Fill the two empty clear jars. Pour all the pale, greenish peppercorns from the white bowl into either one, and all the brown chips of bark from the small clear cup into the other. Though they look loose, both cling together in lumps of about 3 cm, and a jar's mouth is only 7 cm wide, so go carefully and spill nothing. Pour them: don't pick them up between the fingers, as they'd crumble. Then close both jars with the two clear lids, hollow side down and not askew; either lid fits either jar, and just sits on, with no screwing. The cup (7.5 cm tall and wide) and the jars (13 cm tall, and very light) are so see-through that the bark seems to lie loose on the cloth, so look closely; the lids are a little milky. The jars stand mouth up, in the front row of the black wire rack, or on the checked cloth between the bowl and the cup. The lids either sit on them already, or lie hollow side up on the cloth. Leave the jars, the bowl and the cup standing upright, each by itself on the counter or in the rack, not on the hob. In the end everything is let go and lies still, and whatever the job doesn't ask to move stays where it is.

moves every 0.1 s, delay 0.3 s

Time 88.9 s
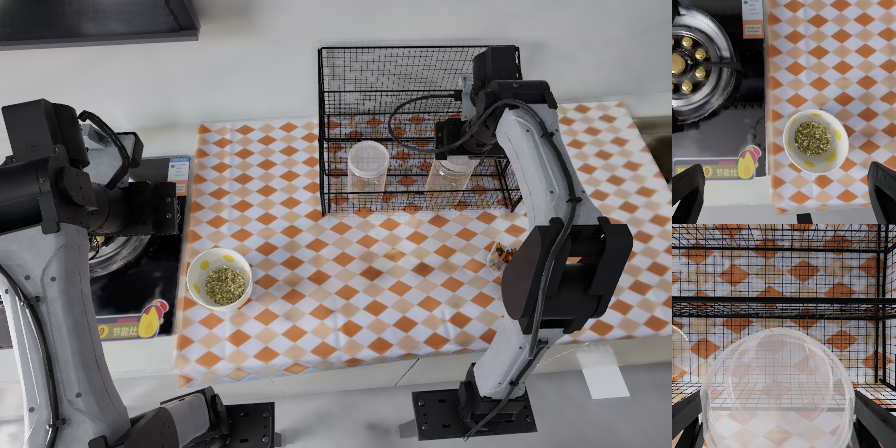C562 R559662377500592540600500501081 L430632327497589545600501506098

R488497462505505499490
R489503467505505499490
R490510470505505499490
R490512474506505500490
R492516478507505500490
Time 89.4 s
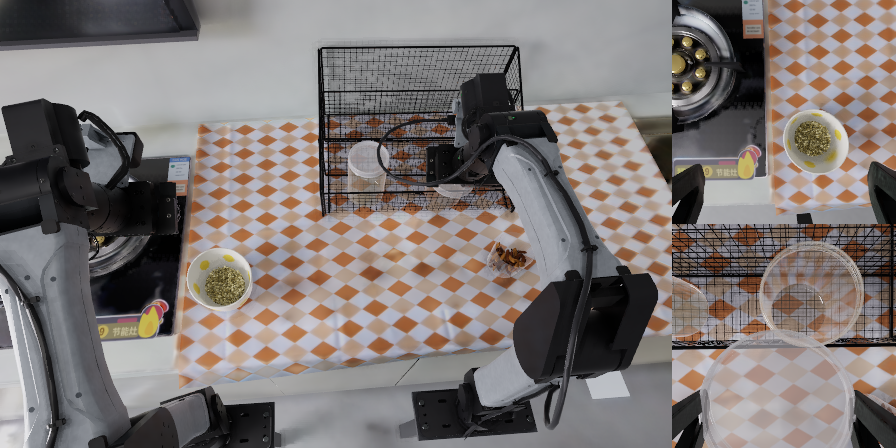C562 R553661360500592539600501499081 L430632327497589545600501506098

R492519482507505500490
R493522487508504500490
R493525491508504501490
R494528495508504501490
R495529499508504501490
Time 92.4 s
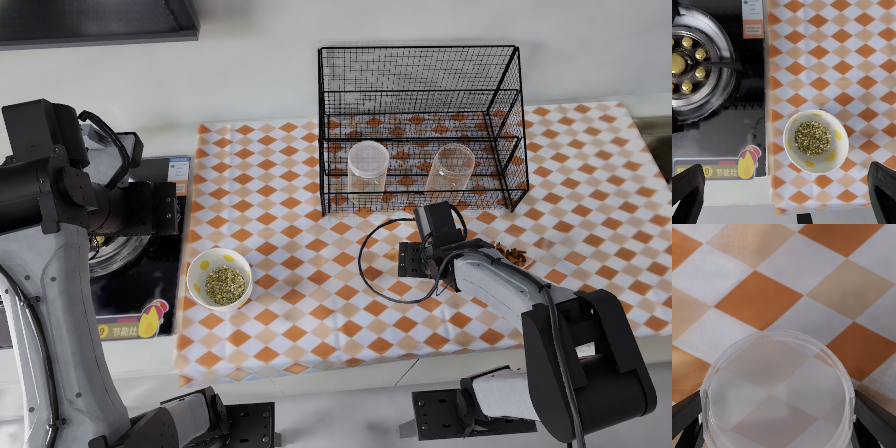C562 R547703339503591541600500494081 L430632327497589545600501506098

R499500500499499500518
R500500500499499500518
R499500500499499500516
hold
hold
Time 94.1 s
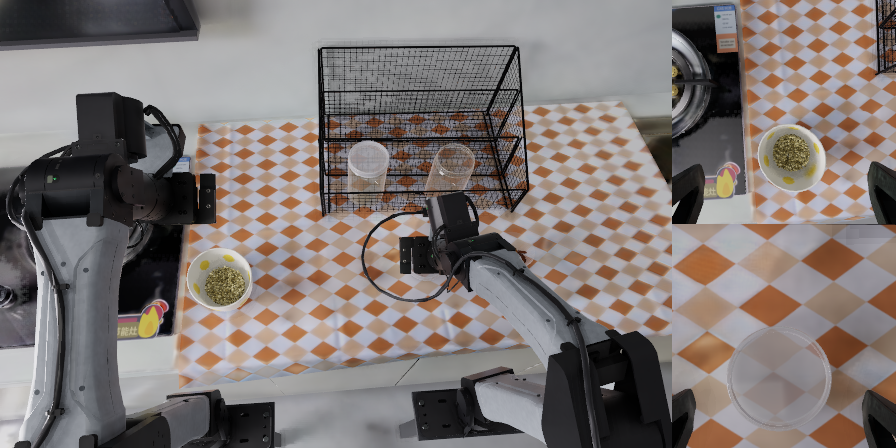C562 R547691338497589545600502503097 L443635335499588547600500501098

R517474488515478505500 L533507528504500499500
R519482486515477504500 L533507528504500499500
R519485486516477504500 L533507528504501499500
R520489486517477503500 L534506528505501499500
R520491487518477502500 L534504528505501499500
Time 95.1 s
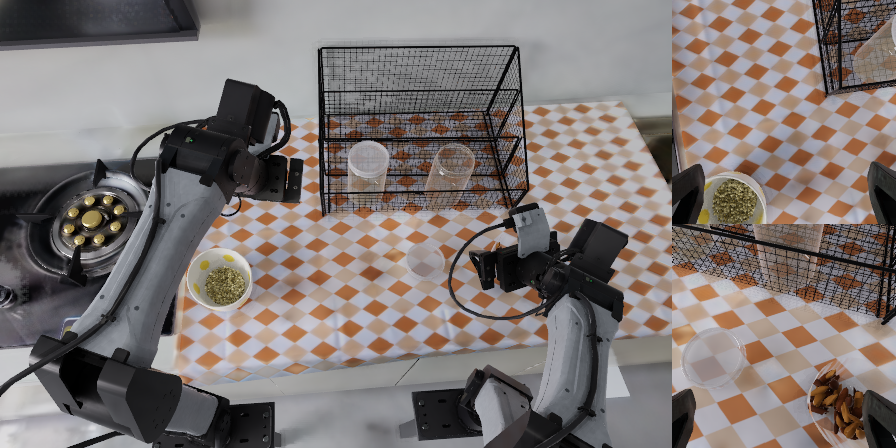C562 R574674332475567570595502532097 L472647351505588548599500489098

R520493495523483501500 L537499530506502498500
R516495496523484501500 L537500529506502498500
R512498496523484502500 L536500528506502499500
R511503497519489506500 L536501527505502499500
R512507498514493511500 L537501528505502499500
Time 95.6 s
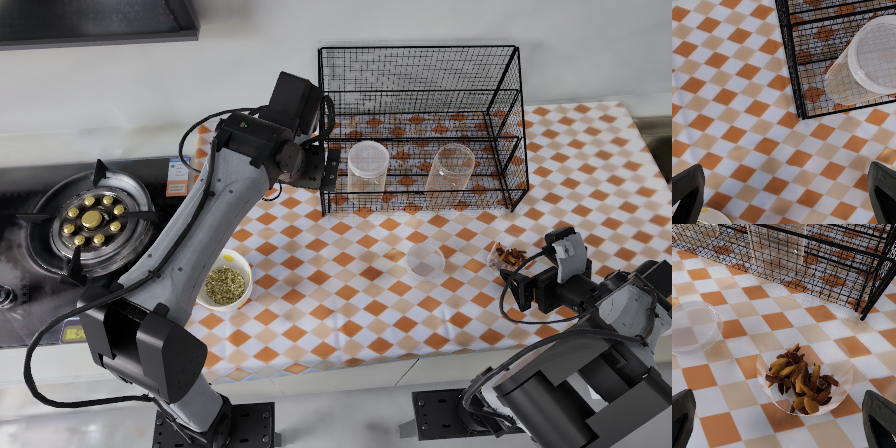C562 R588680328462556574589500546097 L486650360509587549599500483098

R505501499511497509500 L536502527504502499500
R499493500508499507500 L536503526504502499500
R494486501507500504500 L534503524504502499500
R495485501505501505500 L531503521503502499500
R496486501504501505500 L525502518503501499500
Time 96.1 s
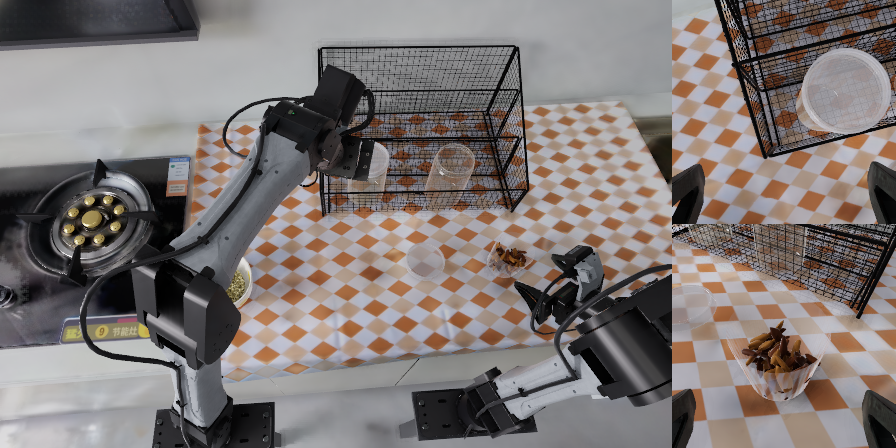C562 R595687327450543575583499556097 L500654369512586550597500478098

R496487501504501506500 L520500515503501499500
R497489501503501505500 L516500511
R498492500502502504500 L514499510
R499496500 L513499508502500500500
L511501507
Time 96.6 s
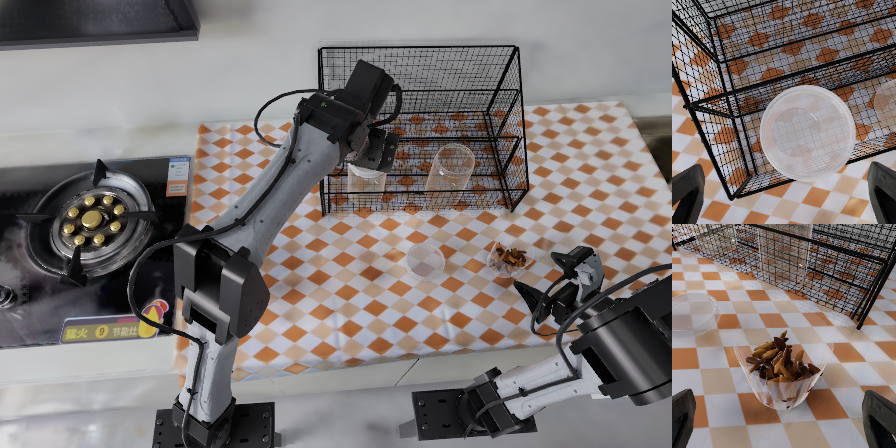C562 R594685327449539577583497556097 L511657375515584552596500474098

L510502506
L510501507501500500500
L510501506
L507501504
L505501503
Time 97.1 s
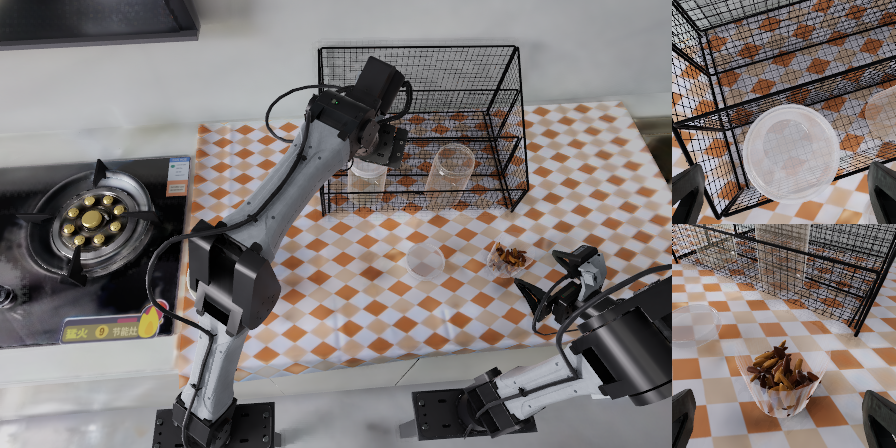C562 R594683327449536578583499555097 L515657378516583553596499472098

R499502499 L503501502
R499502499 L503500501
R499502499 L503500502
R499502499 L503500502
L503501501
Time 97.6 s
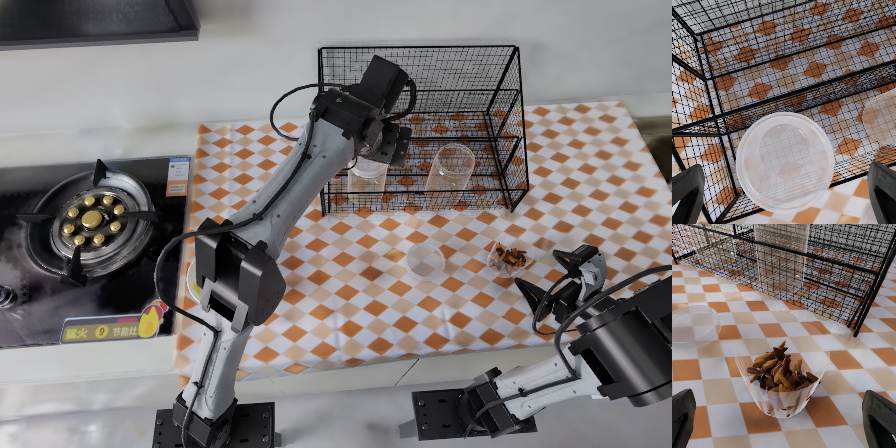C562 R594683327449536578584499555097 L516657379516583553596499472098

hold
hold
hold
hold
hold
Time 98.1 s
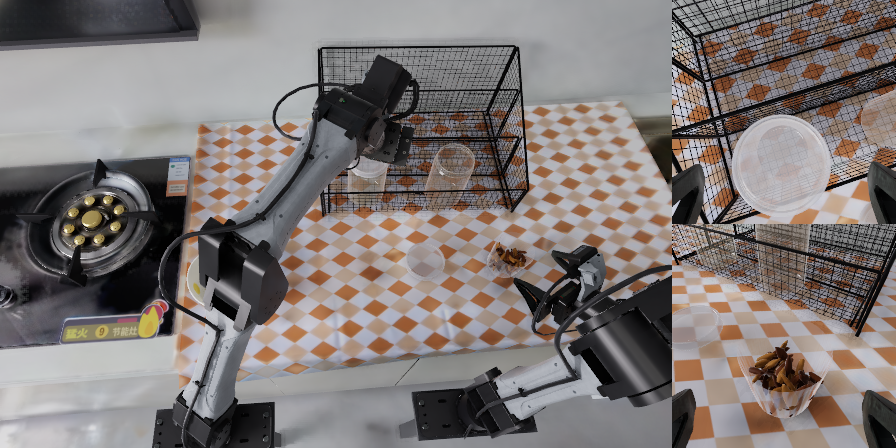C562 R593683327449536578584499555097 L517657379516583553596499472098

L501502505502500499500
L503503508504500498500
L503513509504500498500
L501519507503500498500
L500513505503500498500
L499502504504500498500
L499493504505500497500
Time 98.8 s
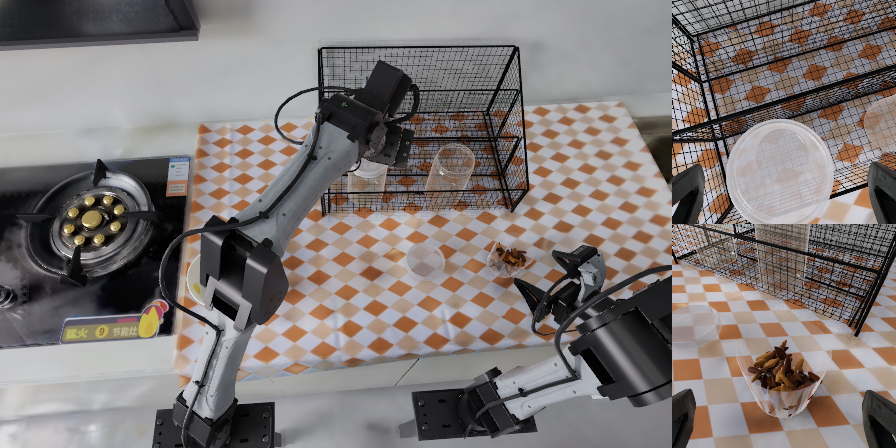C562 R593683327449536578584499555097 L518662380515583553596500473098

L498493502504500497500
L496494500503500498500
L496492499503500498500
L496490499503500498500
L496490499503500498500
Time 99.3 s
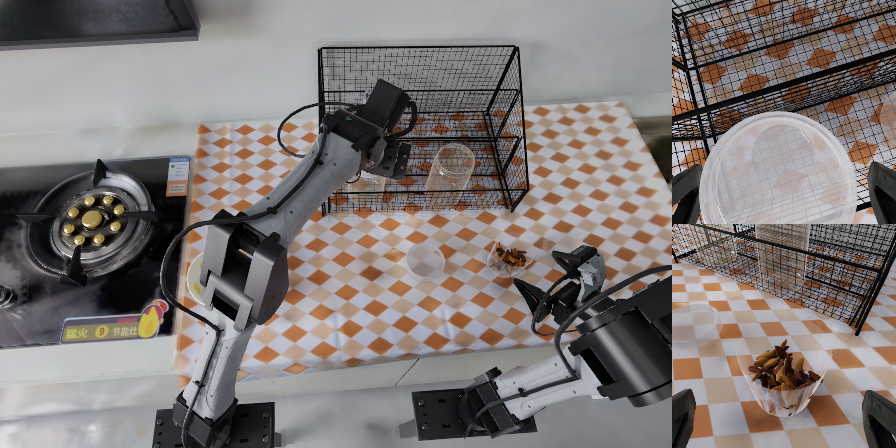C562 R593683327449537578584499555097 L518670380514584552596501473098

L496489499503500498500
L496487500504500497500
L497484500504500497500
L497481500504500497500
L498479500505500497500
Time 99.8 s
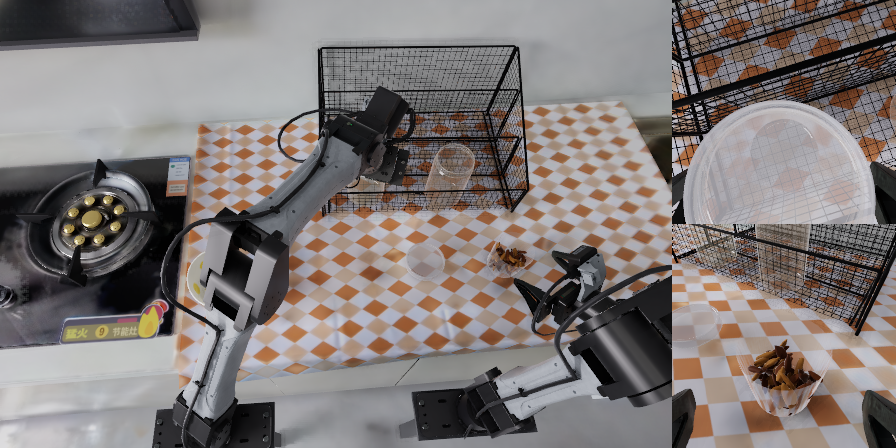C562 R593683327449537578584499555097 L517674380513586550596501473098

L498479501505500497500
L498479501505500497500
L498481501504500497500
L499488501503500498500
L499498500
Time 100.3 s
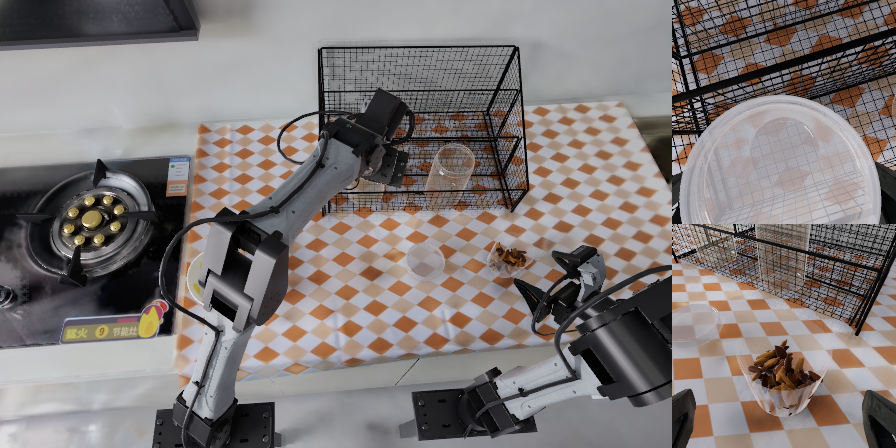C562 R593683327449537578584499555097 L517674379513585551596501473098

L499505500
L499507500
L500504500
L500504500
L500504500
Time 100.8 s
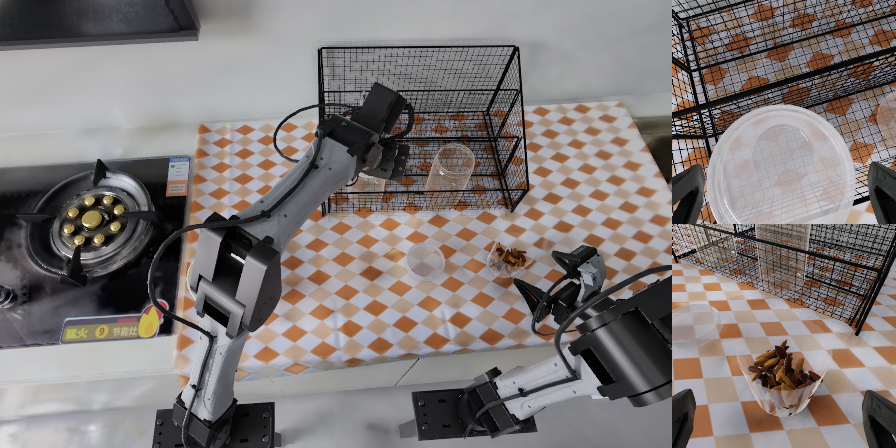C562 R593683327449537578584499555097 L517669380516583554596500473098

L500504500
L499504500
L500504500
L500503500
L500503500
L500503500
L500503500499500501460
L500503500499500501460
L500503500499500501460
L500503500499500501460
L500503500499500500460
L499503499499500501490
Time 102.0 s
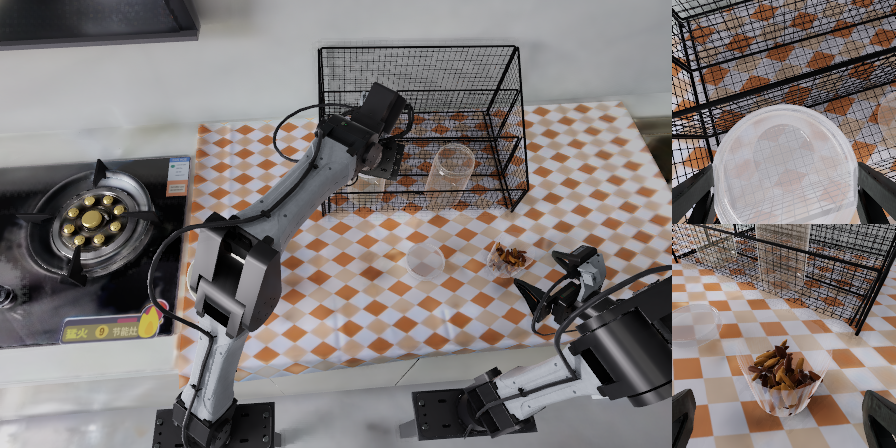C562 R593683327449537578584499555097 L517669380516583554596500473081

L498502497498500501490
L498500497
L498498496
L497495495497500502490
L497491495497500502490
L497483497499501501490
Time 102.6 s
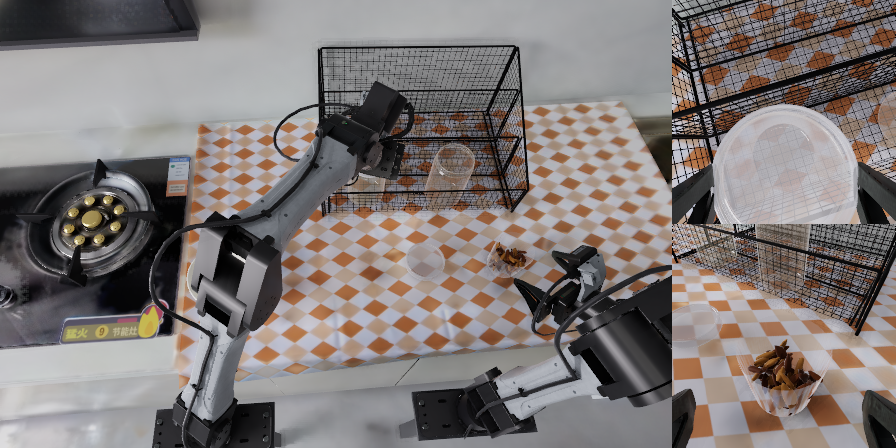C562 R593683327449537578584499555097 L517669380515583554596500473081

L497476500
L493469502503501498490
L489467504505501497490
L478476499504501497490
L469476495503501497490
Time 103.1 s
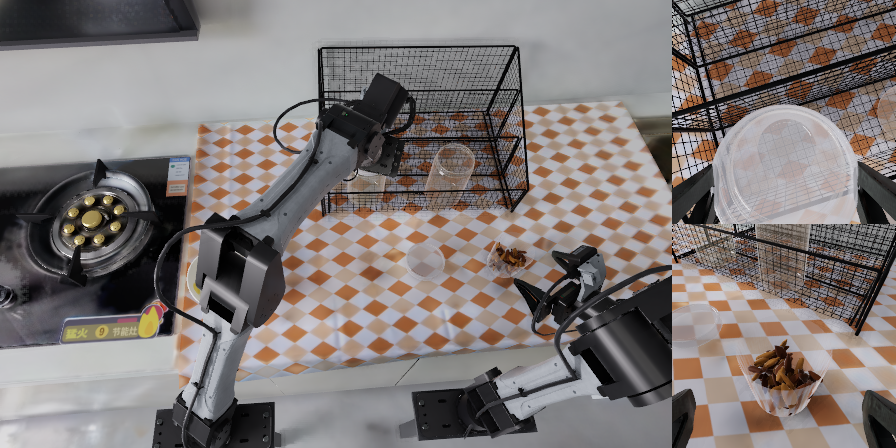C562 R593683327449537578584499555097 L516665379514584552596501473081

L462476491504501497490
L461472493507501496490
L463476493508501495490
L465480495509502495490
L467487497509502495490
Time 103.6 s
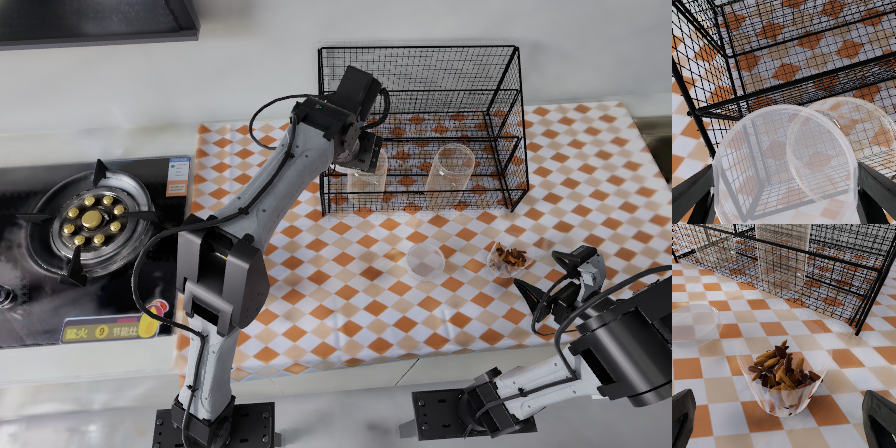C562 R593683327449537578584499555097 L504664379511586550597502475081

L468490498509502496490
L470493499509502496490
L472495500510502496490
L475500501510502496490
L477503502510502496490
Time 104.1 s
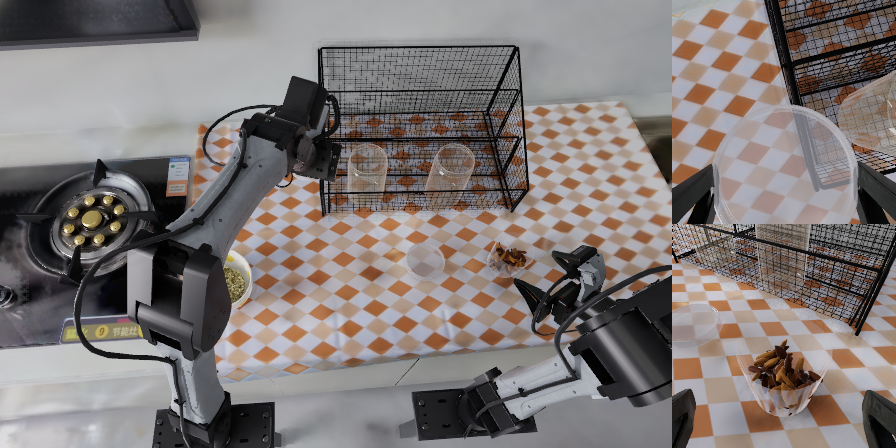C562 R593683327449537578584499555097 L485667376509586550598502479081

L481508503510502496490
L484510504511502496490
R504503506499502500500 L488512505511502496490
R507506513499504501500 L492513507512501496490
R503510520499504500500 L496514509512501497490
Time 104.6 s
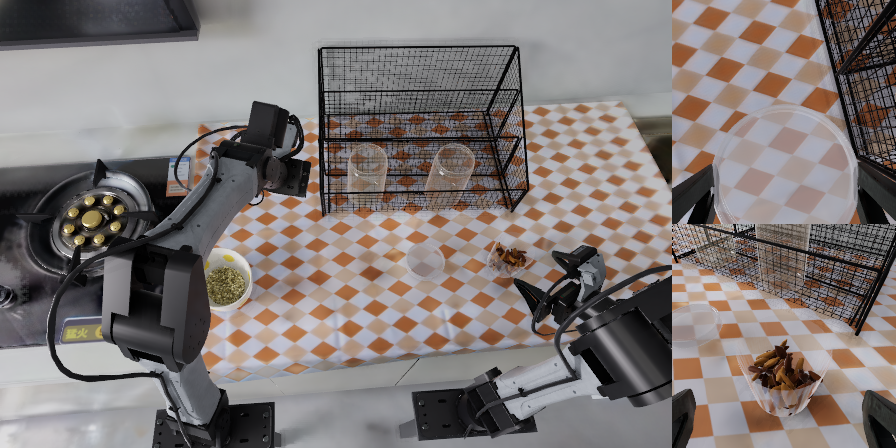C562 R593683327449537578584499555097 L472678373508586550598501481081

R497513526 L498517509511501497490
R497509521 L501507510510502497490
R500507523502502499500 L501510510508502497490
R502506523503502498500 L502513509507502497490
R499507522503502498500 L503517506505502498490
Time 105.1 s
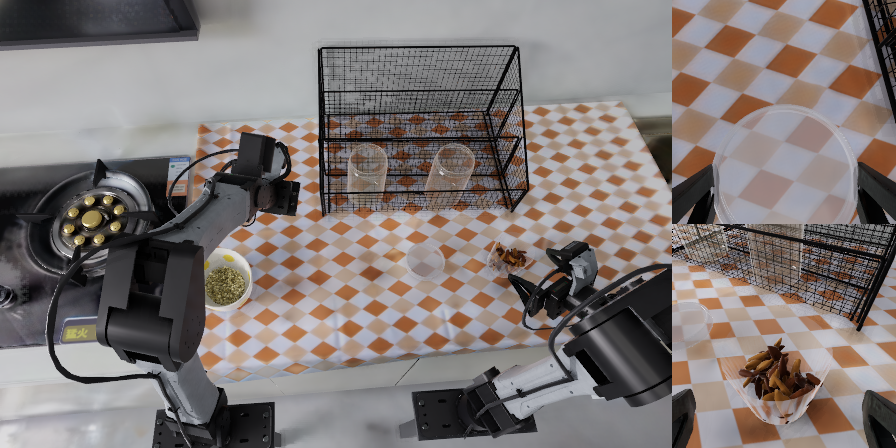C562 R592687331450539578585501553097 L467691372508585553598501483081

R495505519504500499500 L503517502504502498490
R496503515504499499500 L503511501503502498490
R496501513504499498500 L503506501504502498490
R495501510503498499500 L503504502503501498490
R494502508503498500500 L503505501503501498490
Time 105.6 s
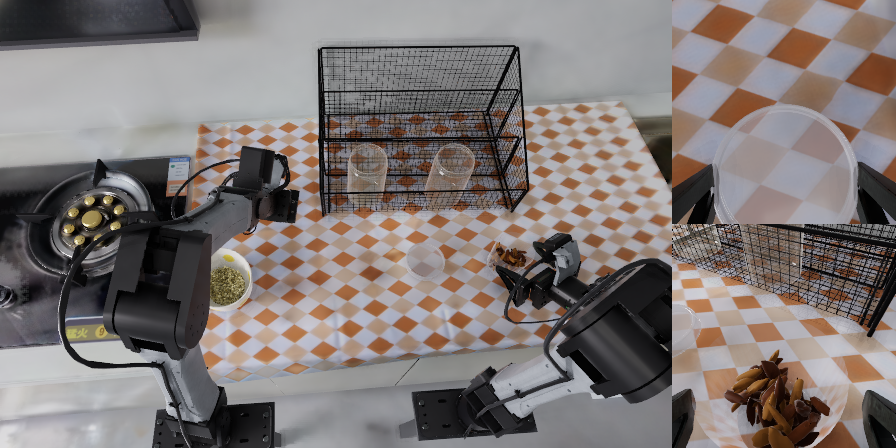C562 R589691336451539578585502553097 L466699372508584554598501483081

R495501508503498499500 L503505500502501499490
R494502508502498499500 L503506499
R492502507502498500500 L503505499
R495501507 L503503499
R498500505 L502503498
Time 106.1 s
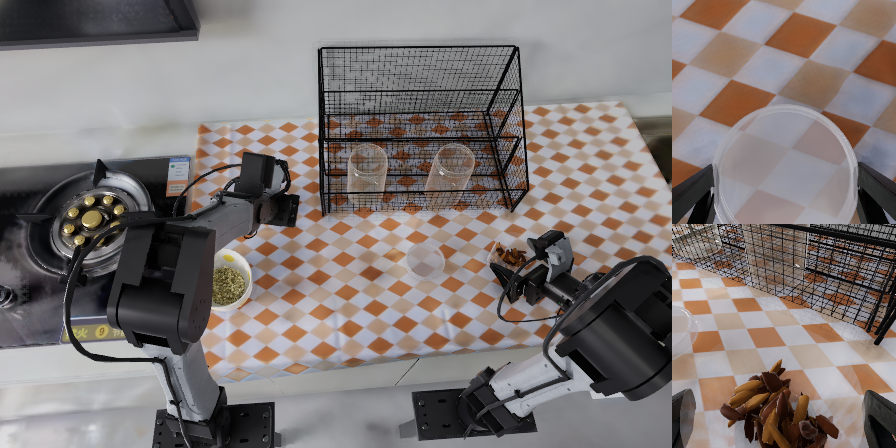C562 R587692338450538578584500554097 L466702372508584553598501483081

R501499505 L502503497
R501499505 L502503497
R500499504 L502503496
R500499504 L502503496
R500499503 L502502496
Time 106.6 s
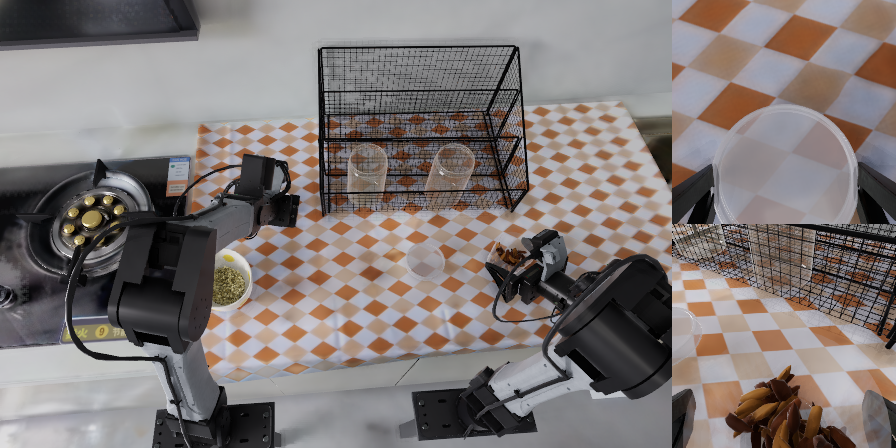C562 R585693339449538577584501555097 L466703373509583555598501483081

R500500502 L502503495
L501503495
L501503495
L500503495
L500503495497501500490
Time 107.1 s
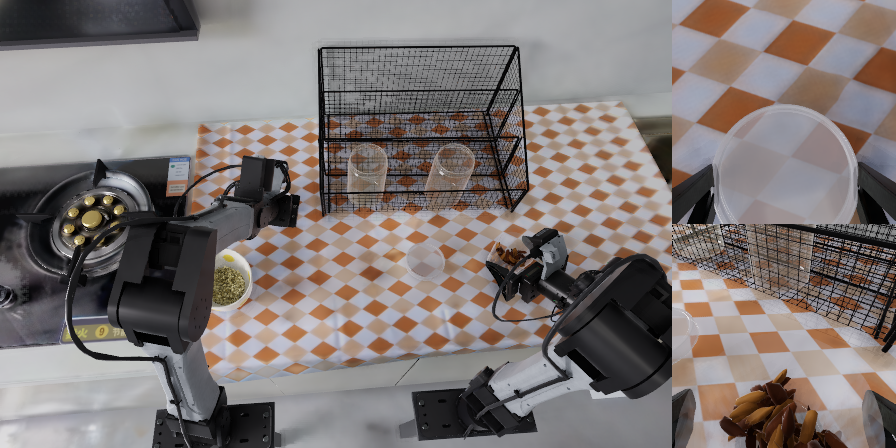C562 R586693340449538578584499555097 L466703373509582557598501483081

L500503495497501500490
L500503495497501500490
L501503495497501500490
L501502495
R500499501500500500460 L501502496498501500518
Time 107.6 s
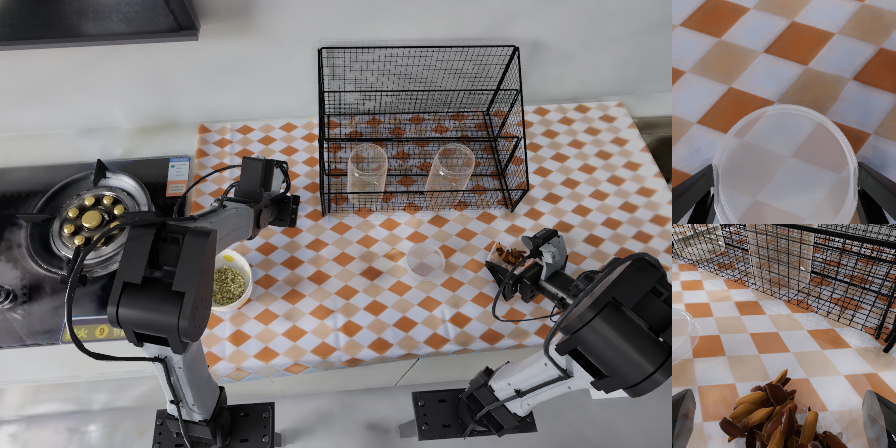C562 R585693340449537578583500555097 L466703373509582557598501482081

R500499501500500499460 L500502497498500500518
R500499501500500499460 L499501498499500500517
R501499500500500499460 L499497504
R501500500500500500460 L499497504
R501499500500500499460 L500497504
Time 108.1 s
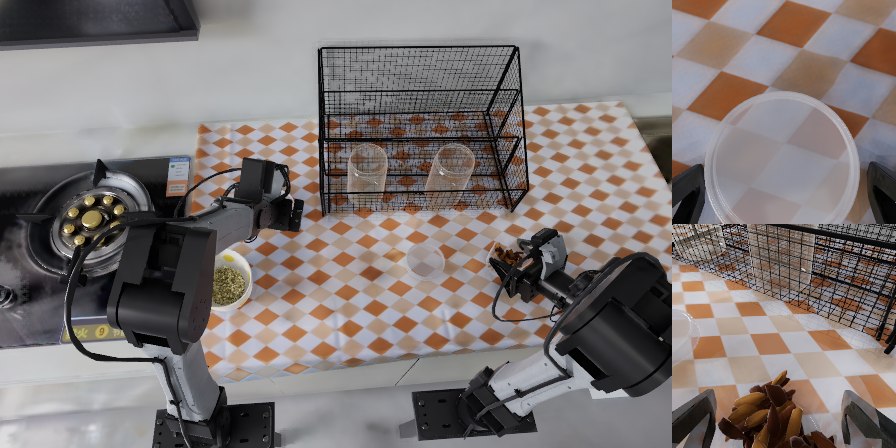C562 R585693340449537577583500555073 L467704371510584554598500481097

R501497500 L500496500499499500500
R501494499499500499490 L500495496497500500500
R501485499 L499486494497501500500
R501476500498500498490 L498477493498502500500
R501464502498499496490 L494469489498503499500
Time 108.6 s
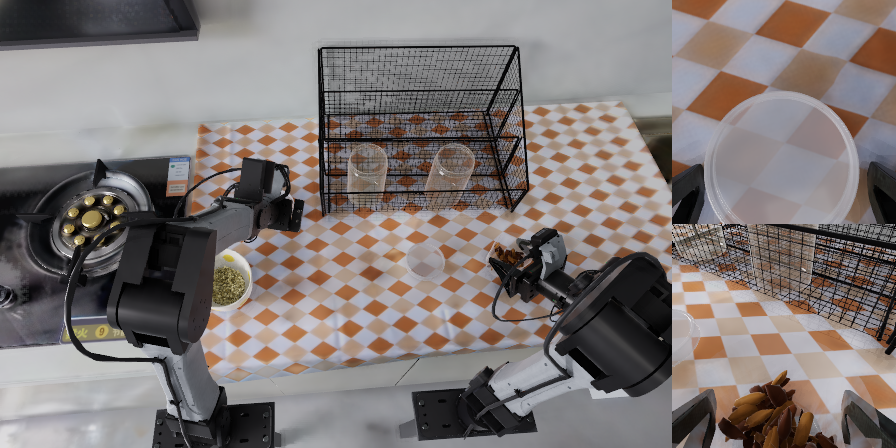C562 R585693340449537577583500555073 L467704371510584554598500481097

R501459503496499495490 L489462489500503498500
R498459505494498494490 L482458488502502497500
R496461505492498494490 L477460485503502497500
R494463506491498493490 L476466480502503497500
R494464506491498493490 L476473474500504498500
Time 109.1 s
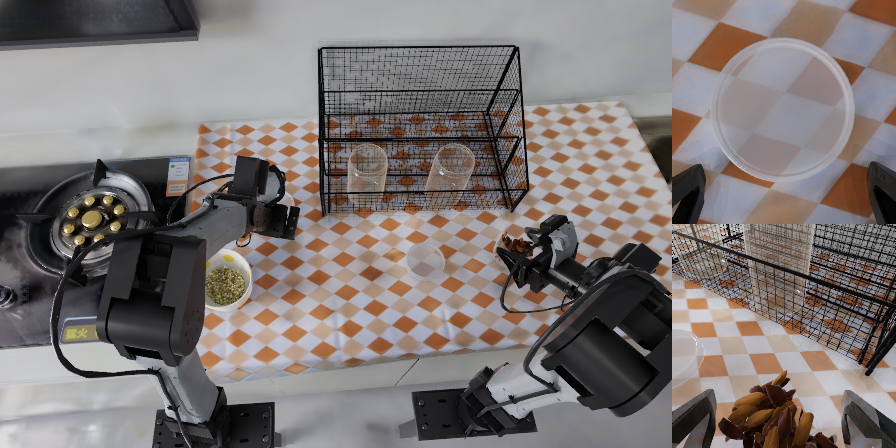C562 R586682342449539577583497556073 L464701363511589543598498479098

R495464508491498491490 L476476473499505498500
R496465509491498490490 L477475474499505498500
R496466511490499488490 L476475474500505498500
R496467512490499486490 L477475473500505498500
R497469515490499483490 L477476472500506498500
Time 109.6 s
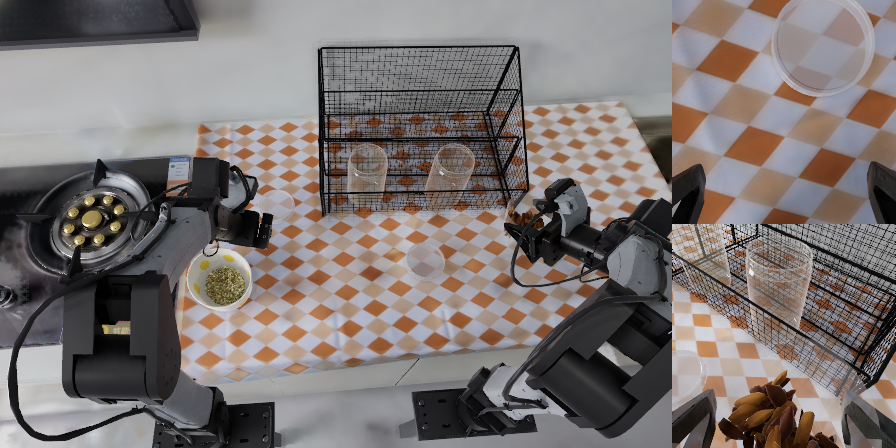C562 R584666347449548571578492561073 L453693351514592538598493480098

R499472518490498481490 L477476473499506498500
R500480522489498479490 L477477473499506498500
R501489525488498478490 L477476473499506499500
R500498526488498476490 L473472480502503499500
R501501527489497474490 L469468487505499500500
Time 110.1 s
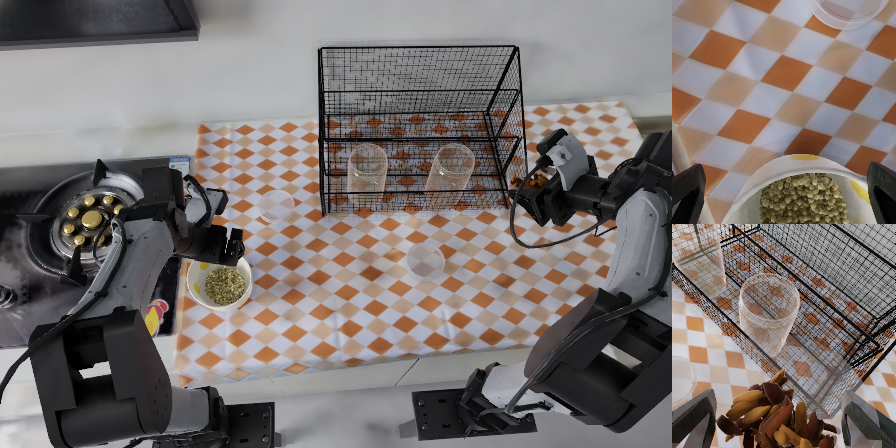C562 R581650356455561565571480567073 L441687338517594530597489479098

R503505527491497472490 L478471498508500501500
R505508526493496471490 L489477505508502502500
R509509516495498477490 L498482510508503502500
R510509514496498477490 L499483513509503502500
R511507513497498478490 L498483515509502502500
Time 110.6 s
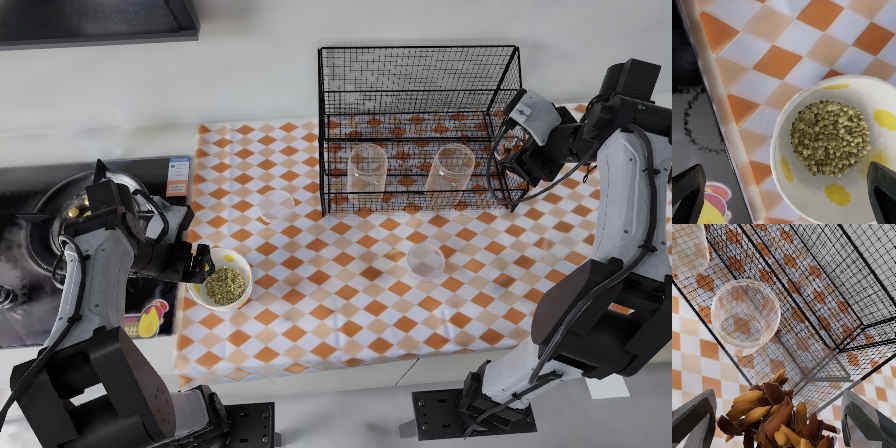C562 R577646369469577555558469576073 L431683327519595524597484484098

R510505516498498478490 L498483515509502502500
R505505513499497482490 L498485514509502502500
R505505509499498486490 L498489511507501502500
R505503507500499489490 L499495507504501501500
R504502508500499491490 L499498504
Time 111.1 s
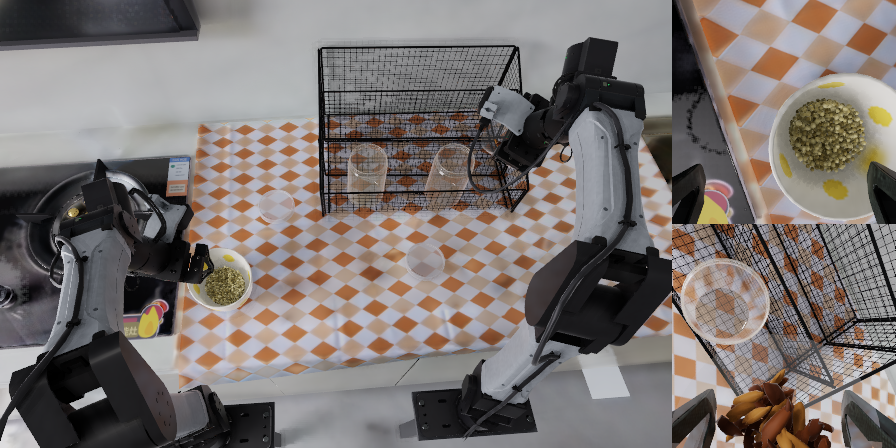C562 R575650375484585549545462581073 L431680328520594526597485482098

R502502509501498491490 L499500503
R501501510501498492490
R502500509502499492490
R505498508502500494490 L500502500
R507497508502500494490 L500502499
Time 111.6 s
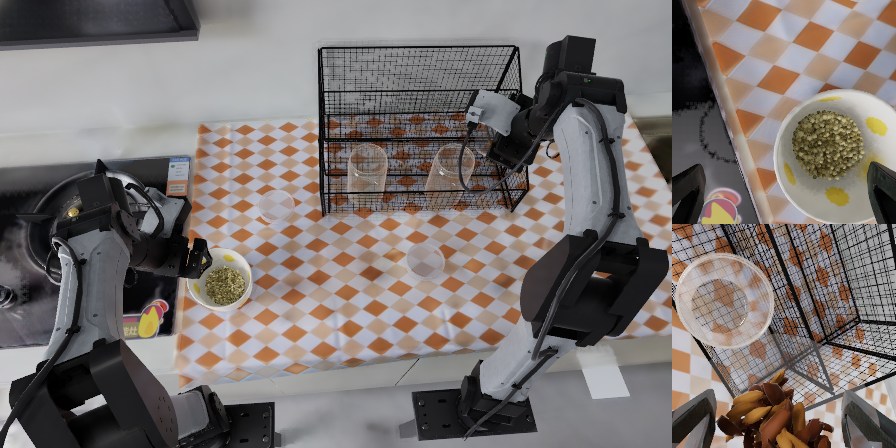C562 R574652376489588547539461583073 L430678330519593531597487480098

R508497507502500495490 L500502499
R508497507502500495490 L500502499
R507497506502500495490 L500502499
R506497505502501496490
R504498504502501497490
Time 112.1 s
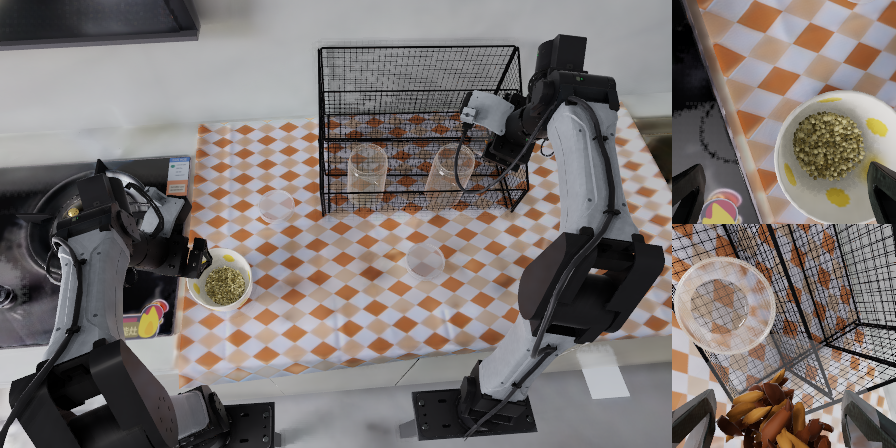C562 R573653377490588546537460584073 L430678330519593531597487480098

R503499503
R501499502
hold
hold
hold
